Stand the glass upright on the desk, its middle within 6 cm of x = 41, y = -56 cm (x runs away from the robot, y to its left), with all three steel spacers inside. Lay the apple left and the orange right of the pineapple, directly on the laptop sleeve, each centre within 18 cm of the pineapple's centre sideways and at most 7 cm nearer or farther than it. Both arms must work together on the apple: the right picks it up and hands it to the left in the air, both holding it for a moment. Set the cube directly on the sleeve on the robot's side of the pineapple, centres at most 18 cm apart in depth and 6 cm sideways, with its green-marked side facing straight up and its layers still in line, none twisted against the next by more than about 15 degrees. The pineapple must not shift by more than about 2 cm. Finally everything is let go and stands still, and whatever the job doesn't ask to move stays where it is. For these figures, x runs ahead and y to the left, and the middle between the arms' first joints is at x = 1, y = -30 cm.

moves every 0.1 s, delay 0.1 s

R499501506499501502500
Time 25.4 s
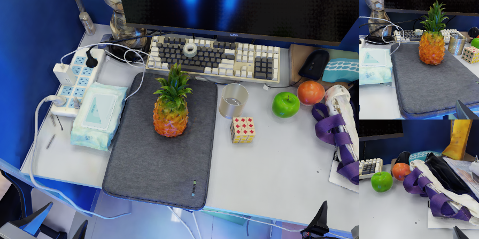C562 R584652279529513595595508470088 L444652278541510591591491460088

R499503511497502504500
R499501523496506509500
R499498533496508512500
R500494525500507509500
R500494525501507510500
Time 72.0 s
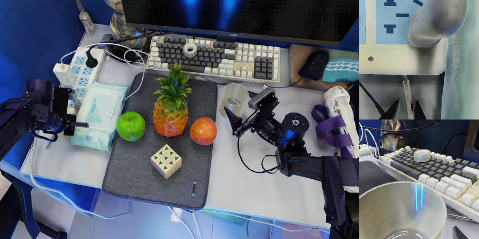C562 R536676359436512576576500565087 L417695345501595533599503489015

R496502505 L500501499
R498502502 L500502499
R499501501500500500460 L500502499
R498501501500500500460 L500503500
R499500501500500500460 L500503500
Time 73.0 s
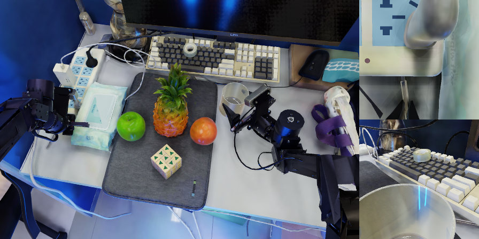C562 R535676361436512576576501565076 L418695345501595532599503488005

R508476486 L498503499500500500495
R506465481 L498502499
R504460482504499500490 L498502499
R498459481505499500490 L498500499
R493462478503499500490 L498496499
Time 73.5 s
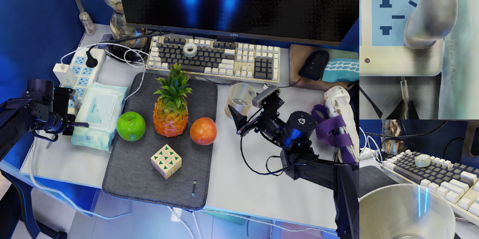C562 R538668354437514576577502563076 L418695345502594533599503488005

R491461476 L498494499
R494470485503500500490 L498495499
R493469478 L499481496
R490464467 L499467494500498501496
R483461464503499500490 L504461492500495501496
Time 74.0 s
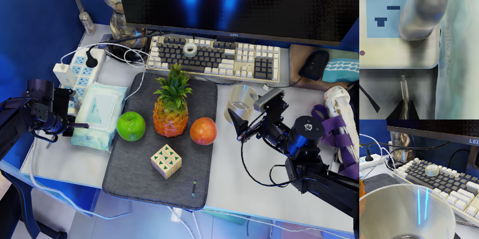C562 R534656344437515576578502563076 L418695342503596529599501487005

R480466469504500501490 L506459496503493501496
R482480474 L506465495503492502496
R477486477 L507470493502491502496
R472487479 L508472492501490501496
R468489479503501500490 L511473491501490500496
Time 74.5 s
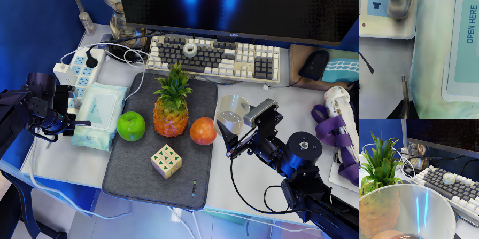C562 R524646330437514576577501563076 L423683337500597526600501495005

R481490488503501500490 L507479496502493500496
R482490489503501501490 L508478497502493501496
R477491486503502501490 L508476495502491501496
R467491481503501501490 L509471492502489501496
R477489487504500502490 L505475498503492501496
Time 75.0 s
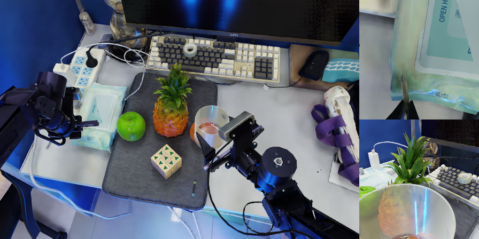C562 R513647323438516577578501563076 L429679332499598521600500504005

R481489490504501502490 L504477498503492502496
R477490488504502502490 L506476495502491502496
R467491483504501502490 L509473492502490502496
R477490488504501502490 L506476497503492501496
R480492491504502502490 L504478496503491502496
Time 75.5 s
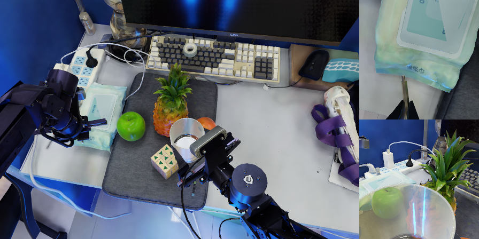C562 R497647314437516576577499564076 L437672326498598518599500515005

R476493489503502503490 L505476494503490502496
R467493484503501503490 L509473492502490502496
R476489489503500503490 L505477497503493501496
R478489492504502503490 L504478496503492501496
R474492491504503503490 L506477494502490501496
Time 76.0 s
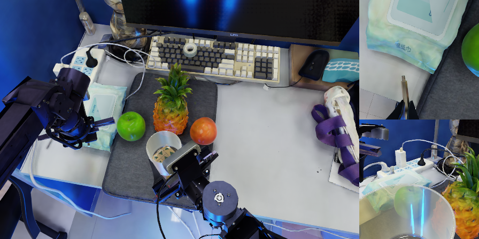C562 R486649308437517576577498564076 L442667322496599515597501523005

R466494485503502503490 L510473491502489501496
R478491490503500504490 L506478495503492501496
R482496497503502504490 L504479494503492502496
R478505500503502504490 L507476493502490502496
R472509497502501504490 L510474491502490501496
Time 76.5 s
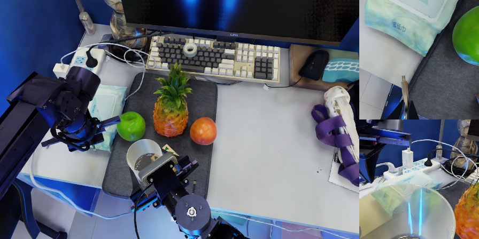C562 R474652304440516578579497562076 L448660317495599511594501535005

R472512498502500504490 L513477488501489501496
R477511504503502505490 L512481487500489501496
R481511505503502504490 L512483488501489501496
R485504504503501504490 L510485490501490501496
R488496504503501505490 L509486492502491501496
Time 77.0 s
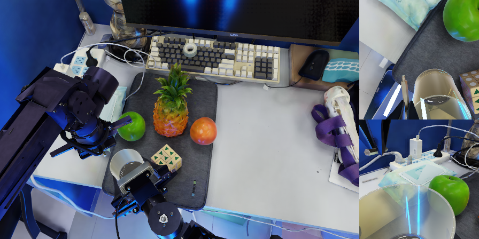C562 R463664303440517578579497561076 L457654309494600506589502546005

R491492504503501505490 L507488494502492501496
R493493503503501504490 L505489496502493501496
R494492502503500504490 L502490499502494501496
R494492502503500504490 L501492500503496501496
R493491503502500504490 L500494500503496501496
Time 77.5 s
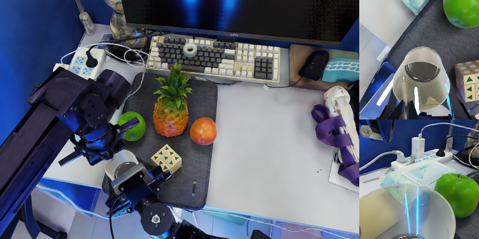C562 R459667304440516578579497561076 L461651305493600503584504553005

R492492503502500503490 L501494500503496501496
R492493502502500503490 L500494501503496501496
R494494502502500503490 L498495502503497501496
R494494502502501503490 L497496504504498501496
R496492502502501503490 L496496504504499501496
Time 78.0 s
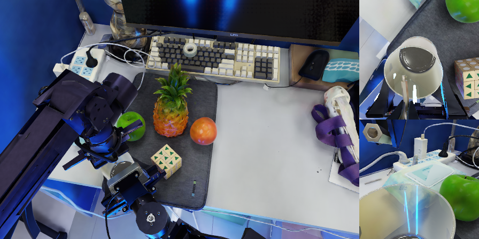C562 R457668305440515578579497561076 L463652304493600502583505556005

R498491501502500503490 L496493505504499501496
R499490501502500503490 L496491506505499500496
R499491502502500503490 L496491505505499500496
R499491502502500503490 L496492505504499500496
R499490502502500503490 L496493505504499501496
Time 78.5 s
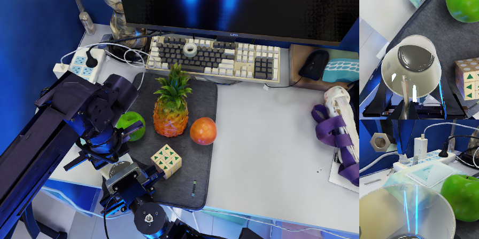C562 R456668305440515579579497561076 L463652304493600502583505556005

R499491501 L497496503
R500494501 L498498501
R500495501
R500497501
R500498500
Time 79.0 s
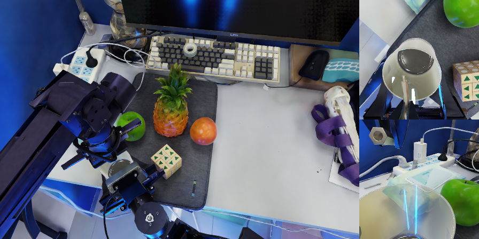C562 R456666305440513579580498561076 L462651305492600506582503556005

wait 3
L500505500498500499496
L500510500497500498496
L500521500495500496496
L502530500493500494496
L503534501494501494496
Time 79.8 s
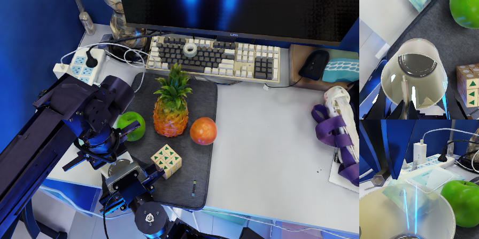C562 R456666306440512579580498561076 L461656304494600501582505558005

L503536501496501495496
L504536501498501497496
L504534501
L504524502
L504516502
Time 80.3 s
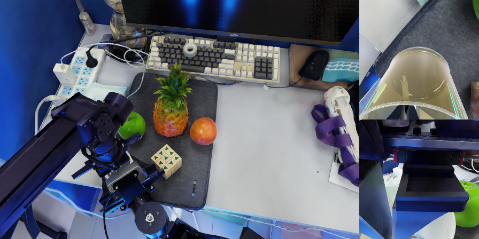C562 R456666306440512579580498561076 L461672304497600496581505558005

L504508501
L503504499
L502501499499501499514
L502500499499501499509
L502500499499501499506
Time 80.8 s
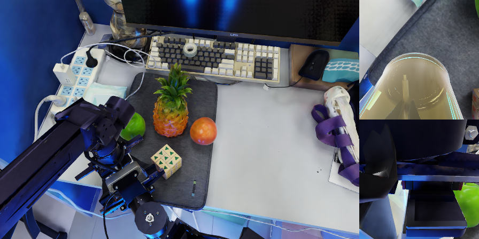C562 R456666305440512579579498561076 L462675305498600497582504558010

L501500498
L501493499
L501486499
L499471500
L497461499
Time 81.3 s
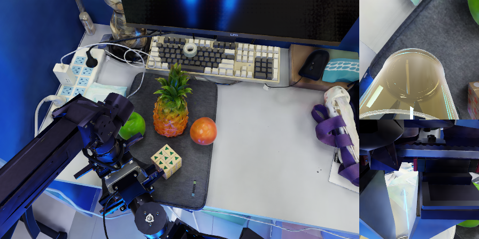C562 R456666305440512579579498561076 L462671305499600497582503557014

L487461496502503503508
L478469493503506507508
L466481497506509510505
L459489501508511512500
L469497503506508509500
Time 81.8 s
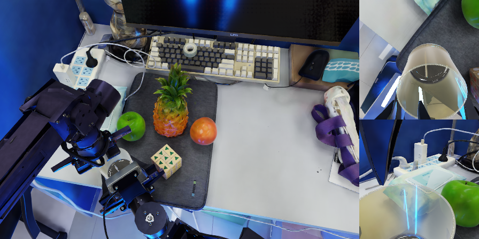C562 R456666305440512579579498561076 L454657303492600502586506551021

L474505510507508509500
L472512514509510510500
L474510514508509509500
L473510517509509509500
L472514519509510509500
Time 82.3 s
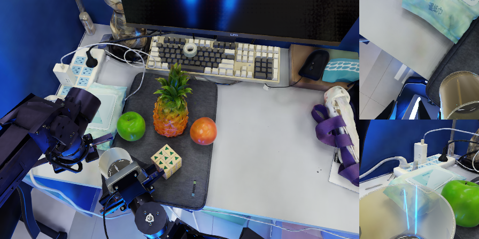C562 R456666305440512579579498561076 L441660306481597512590513541021

L475513518508509509500
L473512520509509510500
L471513520510510510500
L475511518509508509500
L474511520510508509500
